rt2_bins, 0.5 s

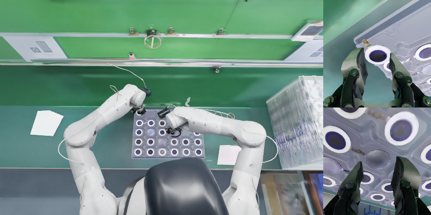R 386 -39 36, 3 2 -100, 52 -85 0, 46. L 503 170 44, 3 -2 -100, -51 -86 0, 36. Camera 70 37 1108, 40 0 -92, 0 -100 0

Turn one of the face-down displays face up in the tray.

0 128 127 125 128 128 128 162 125 127 117 128 128 128 204
